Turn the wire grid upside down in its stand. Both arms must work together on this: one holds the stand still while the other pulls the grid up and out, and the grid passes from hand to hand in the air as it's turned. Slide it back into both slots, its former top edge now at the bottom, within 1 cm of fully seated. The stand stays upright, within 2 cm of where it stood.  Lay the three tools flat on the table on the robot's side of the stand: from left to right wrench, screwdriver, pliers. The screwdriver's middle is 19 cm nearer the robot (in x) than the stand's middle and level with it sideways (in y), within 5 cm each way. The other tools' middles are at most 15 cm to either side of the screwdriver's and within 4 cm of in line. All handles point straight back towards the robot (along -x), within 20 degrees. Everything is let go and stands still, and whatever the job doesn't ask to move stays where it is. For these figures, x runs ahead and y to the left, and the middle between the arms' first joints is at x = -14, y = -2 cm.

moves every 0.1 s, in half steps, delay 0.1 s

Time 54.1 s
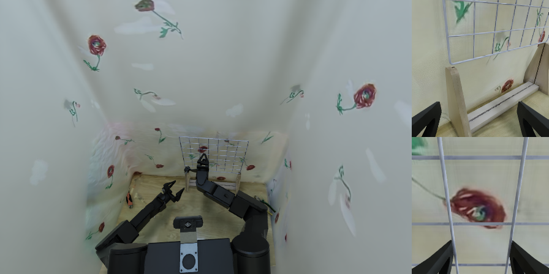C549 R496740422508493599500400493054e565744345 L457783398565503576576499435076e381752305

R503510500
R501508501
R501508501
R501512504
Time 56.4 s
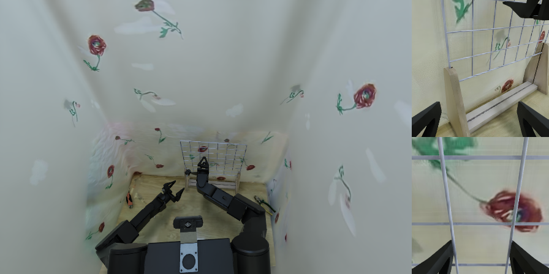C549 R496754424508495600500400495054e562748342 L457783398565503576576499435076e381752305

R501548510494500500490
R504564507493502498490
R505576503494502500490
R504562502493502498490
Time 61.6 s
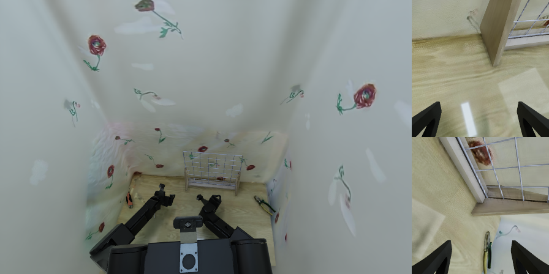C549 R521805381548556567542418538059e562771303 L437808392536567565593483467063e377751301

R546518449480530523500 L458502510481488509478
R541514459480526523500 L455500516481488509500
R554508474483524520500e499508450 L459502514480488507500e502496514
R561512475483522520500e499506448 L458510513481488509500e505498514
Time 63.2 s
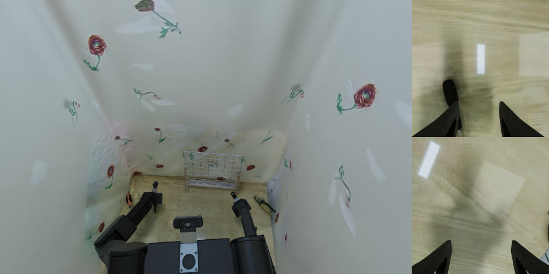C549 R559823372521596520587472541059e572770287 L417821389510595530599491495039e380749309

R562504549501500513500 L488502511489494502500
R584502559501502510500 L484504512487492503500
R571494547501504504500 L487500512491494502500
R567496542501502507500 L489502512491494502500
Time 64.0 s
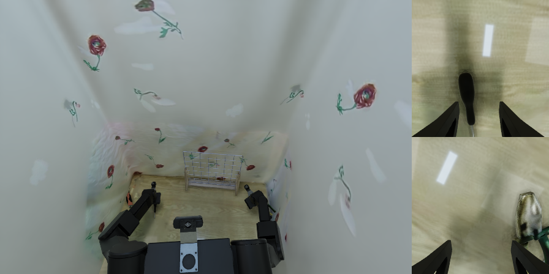C549 R577827386502598518589490544059e583761302 L412826387503599513600496505039e383748315

R545500527498500507500 L491498511493496504500
R550494536500502506500 L495496515494498502500
R546488534503502503500 L495494515496496501500
R538492525501502501500 L491494514
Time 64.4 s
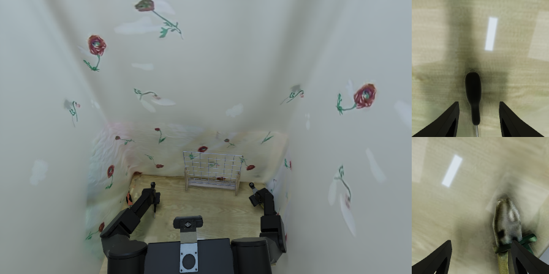C549 R584829390496598517590496544059e586757308 L410828387501600507600498508039e384748318

R531494518500502503500 L495494512499498501500
R530490519 L498492513
R531484523503502500500 L500492516500498500500
R528486523503500500500 L499492514499498499500
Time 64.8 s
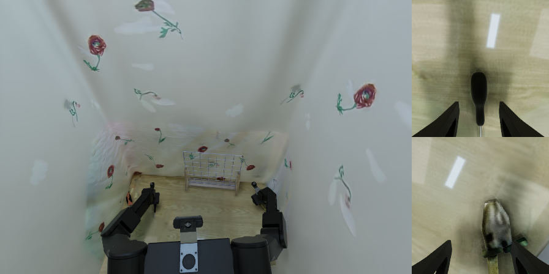C549 R587830392492598517590500544059e587754313 L409829386500600504600500509039e385747318

R531488523500500500500 L498492515
R529486520 L498490515500498500500
R525484516 L502488514
R522486510 L506488516
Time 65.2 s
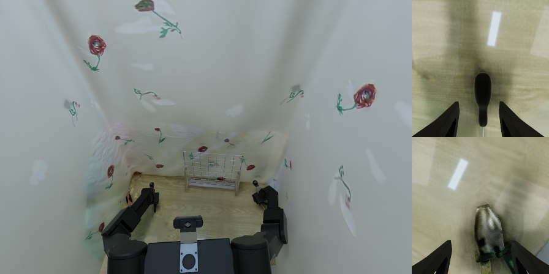C549 R588830394490598517590502543059e588752316 L408829386500600502599500510039e385747319

R519486510 L503488516
R519486510 L503488516
R519486510 L502490511
R515486511 L501496504
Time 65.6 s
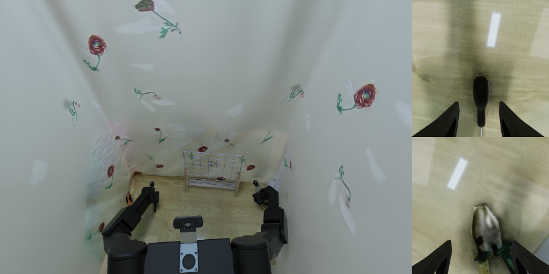C549 R590830394491598517590501543059e588752316 L408828388500600504599500510039e385747320

R507490507
R501496504
hold
hold
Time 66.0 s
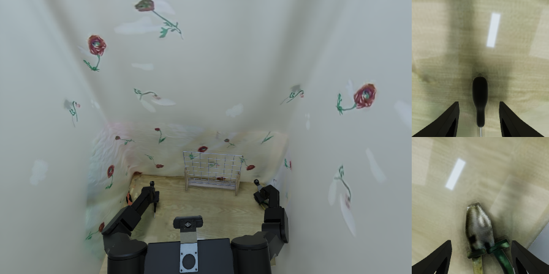C549 R590829395491598517590500543059e589751316 L408828388500600503599500510039e386747320

L501514499
L500524497
L501530492499496501500
L498520491
L499520490
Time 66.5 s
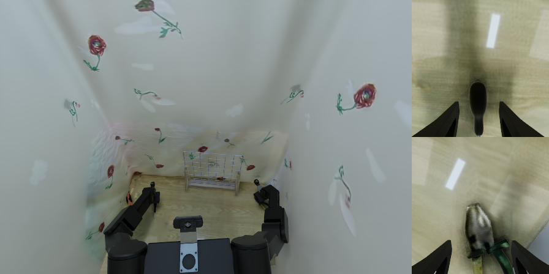C549 R590829395491598517590500543059e589751316 L409831388500600504599500511040e387748321

L496522490
L498524489
L498522489
L498522489
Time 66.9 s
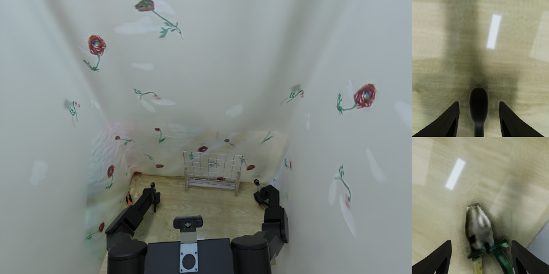C549 R590829395491598517590500543059e589751316 L409834388499600504599500512040e388748321

L498522489497498500500
L498516489497498500461
L499510490499498499461
L499506493500500500475
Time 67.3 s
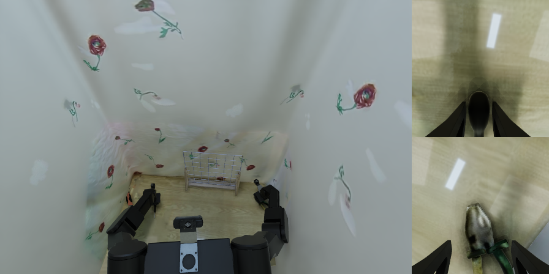C549 R590829395491598517590500543059e589751316 L409835388500600504599500512022e389749322

L498506491500500500482
L498506491500500500482
L498506491500500500482
L498508491
L496508490
L498508491
L498508491
L499506490
L499508490
L499508490
L496508490
L498508491
L513470488499502501490
L529434485500506500490
L558430494509526498490
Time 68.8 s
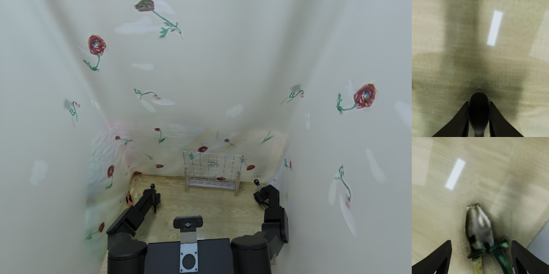C549 R590829395491598517590500543059e589751316 L412832385501600501599499513019e388749321

L561442500514536501490
L543470491507526502490
L543488489506530500490
L542496487508536503490
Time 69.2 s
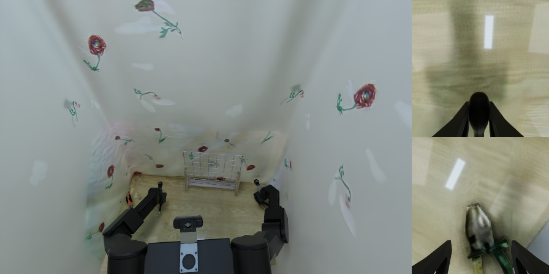C549 R590829395491598517590500543059e589751316 L423824385502600507600498492019e386748319

L553496485508540503490
L561496484508542503490
L559496485510540502490
L564494488510540502490
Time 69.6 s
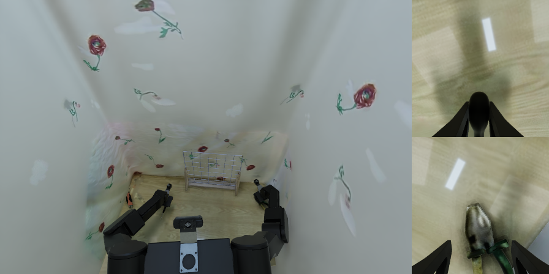C549 R590829395491598517590500543059e589751316 L434825382504599512594501465019e387748320

L560492492510542502490
L566492493510542499490e515506508
L565486501511542501490e516504512
L568486501511540498490
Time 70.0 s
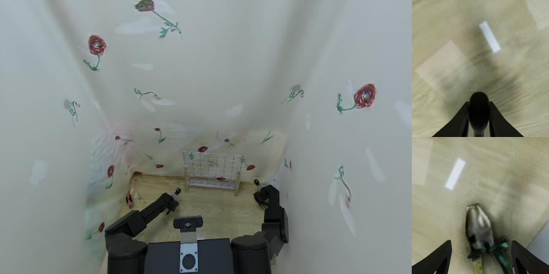C549 R590829395491598517590500543059e589751316 L443826379506599515581504442019e389749321

L560488498513540499490
L555486502511540501490
L552484507513540502490
L553484509514542501490
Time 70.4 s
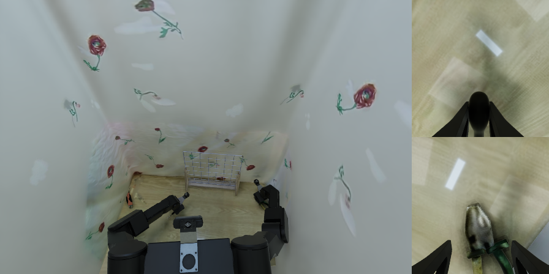C549 R590829395491598517590500543059e589751316 L455826377512597519559509420019e391748324

L548486506511542501490
L539488505513540502490
L538486509513540502490
L537488505511540501490
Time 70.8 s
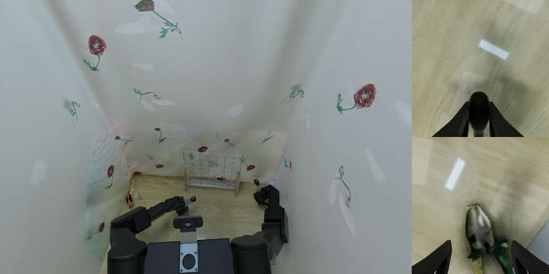C549 R590829395491598517590500543059e589751316 L464825376518596521537513408019e394746329

L533490511513540502490
L532490509513540502490
L528492510513538502490
L526492509511538504490
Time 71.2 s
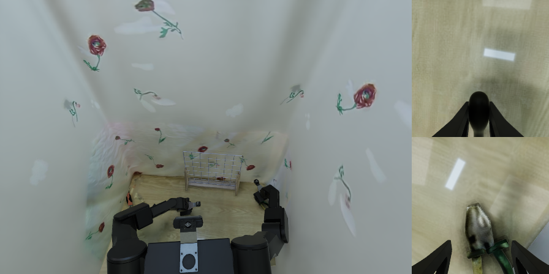C549 R590829395491598517590500543059e589751316 L472824374527594521505520402019e397743334

L525494510512538505490
L529492512514538504490e524484527
L528492510511540504490
L529494509510538502490
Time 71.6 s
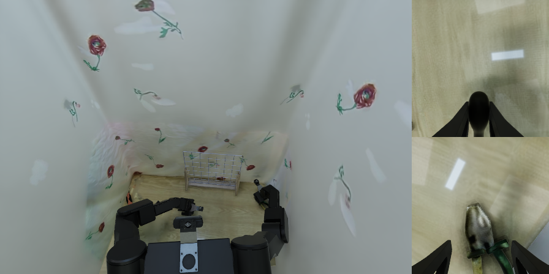C549 R590829395491598517590500543059e589751316 L479824372532593518477526406019e401740339

L526492514514538504490
L526492512513538502490
L526494509511540504490
L528494510514540504490
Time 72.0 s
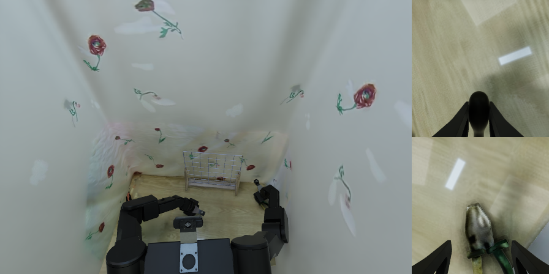C549 R590829395491598517590500543059e589751316 L485824371537592514451532419019e407737345

L529492512514538504490
L526492509511538504490
L526492509513540502490
L526492512513540502490
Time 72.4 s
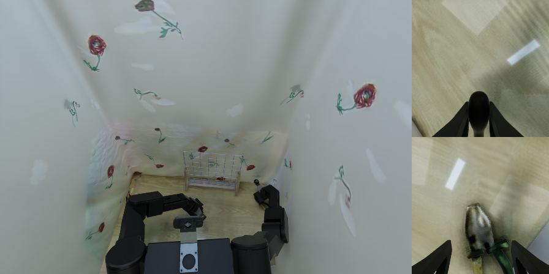C549 R590829395491598517590500543059e589751316 L491824370541591509431537438019e414733350

L525494510514540504490
L528494513514538504490e540480521
L528492510513538502490
L529494512513538502490
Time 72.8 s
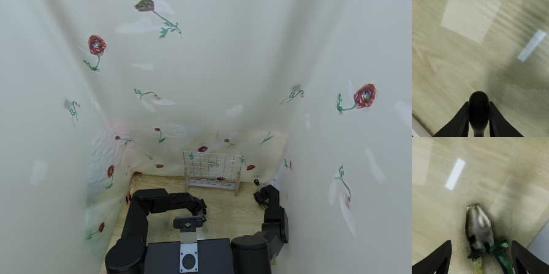C549 R590829395491598517590500543059e589751316 L496824369542591504418540460019e421729353

L526494512514540504490
L529494515515538502490
L525510513513528502490
L519526513508518503490
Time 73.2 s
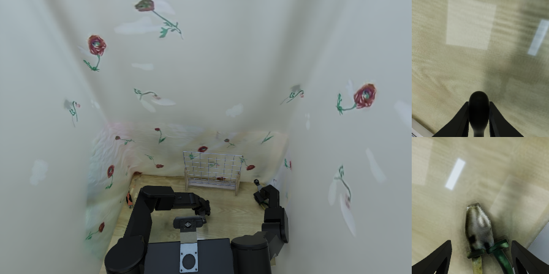C549 R590829395491598517590500543059e589751316 L504824367543590498410542488019e430727356

L513532512505512503490
L504522510504506502490e512520489
L500524500e501528486
L506520498
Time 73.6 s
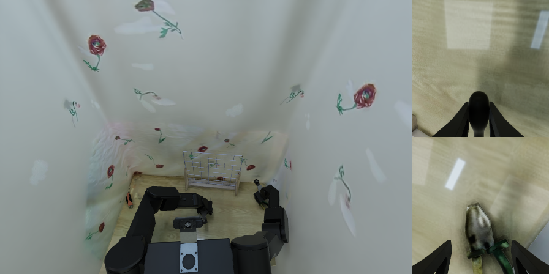C549 R590829395491598517590500543059e589751316 L506828369542591498409542496019e435728356

L502520506
L504514510
L510514505
L507516499
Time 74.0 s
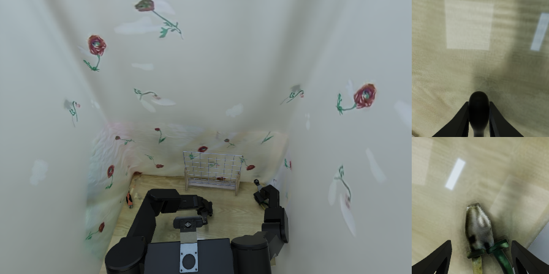C549 R590829395491598517590500543059e589751316 L506831369542591498409542494019e436731354

L506518500
L504512502
L503508503e501514492
L500504503e498510494
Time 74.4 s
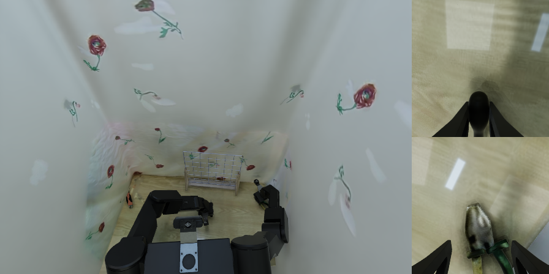C549 R590829395491598517590500543059e589751316 L507834369541591498409541496019e438733353

hold
hold
L498500504
L498500504
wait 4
L500500500500498500517
L499500501500498500517
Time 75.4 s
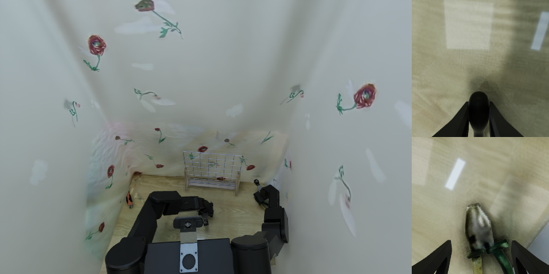C549 R590829395491598517590500543059e589751316 L507834369542591498409542495019e438734352

L501500499500500500515
hold
hold
hold
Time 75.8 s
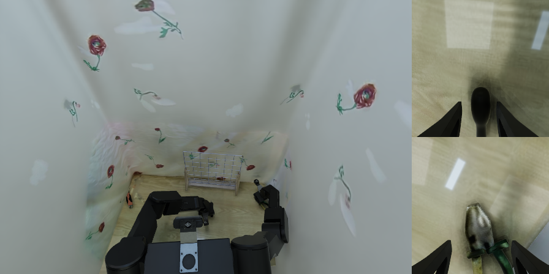C549 R590829395491598517590500543059e589751316 L507834369542591499409542495034e436734353

hold
L493466498500492500500
L489434499499484499500
L485422498498478486514
L473430518501470480514
L454464514498468480508
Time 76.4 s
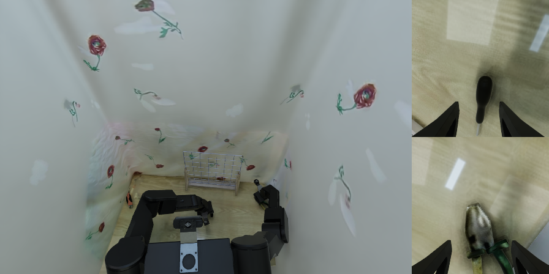C549 R590829395491598517590500543059e589751316 L504824370546589506414546478047e425733352

L448486511498468480500
L451500496494466478500
L452502491494468478500
L450498501496468477500
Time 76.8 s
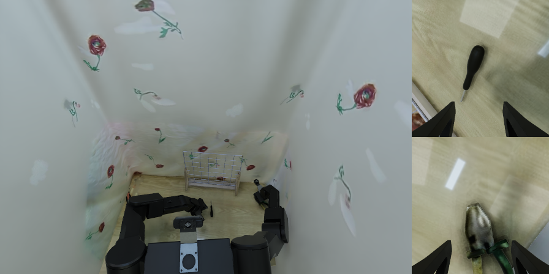C549 R590829395491598517590500543059e589751316 L494823372554583516427555460047e411736347

L450496507497466479500
L446498505497464479500
L449500502497466479500
L447500504496466480500
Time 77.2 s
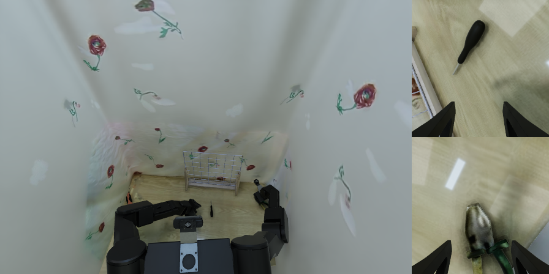C549 R590829395491598517590500543059e589751316 L485823374561574529448564444047e398741337

L449498505496466480500
L447496507498466480500
L446500505498466480500
L446502502496468480500
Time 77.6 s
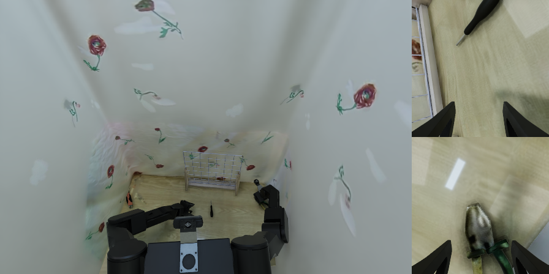C549 R590829395491598517590500543059e589751316 L473823376562564545477569432047e389745326

L446502505496466480500
L443500511497466481500e474520443
L441502509497466481500
L439502509497464481500
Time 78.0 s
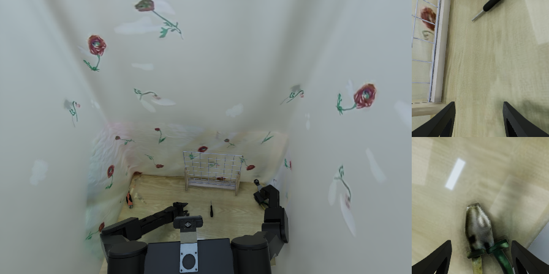C549 R590829395491598517590500543059e589751316 L466822378560557556501569428047e385748317

L437504507498466483500
L431504510498464483500
L430508508495464483500
L429508507495464483500
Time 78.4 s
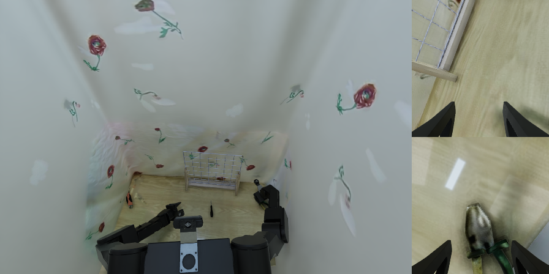C549 R590829395491598517590500543059e589751316 L455822379553550569529565430047e382752308

L429504510498464483500
L426504507498466483500
L425508505497466484500
L422506508497464484500
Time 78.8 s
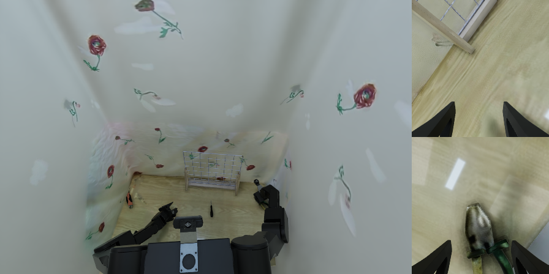C549 R590829395491598517590500543059e589751316 L442823381539544581558556441047e380754299

L422504508497464484500
L422504505497466484500
L422504505498466483500
L416504505497464484500
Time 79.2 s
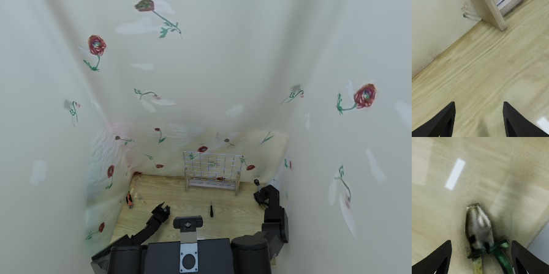C549 R590829395491598517590500543059e589751316 L428823382525542588578545457047e380756293

L416504505497464484500
L419500505498464483500e502508466
L419502505498464483500e503508468
L418504503498464483500
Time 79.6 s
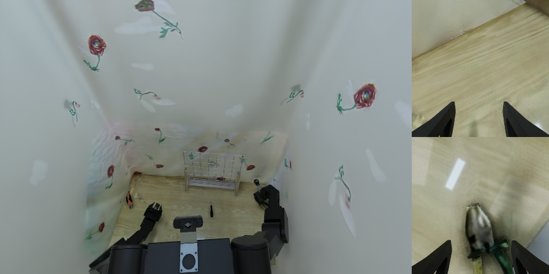C549 R590829395491598517590500543059e589751316 L410824383506542591592534478047e379756288

L429504504498466483500
L461502505498480489500
L460502503498480489500
L445504504498470483500
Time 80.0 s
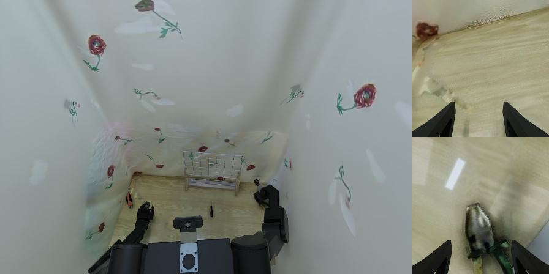C549 R590829395491598517590500543059e589751316 L399824384494543590597524495047e379757284

L454502503499478490500
L456504502498478489500
L445506501498472483500
L457502503499480490500
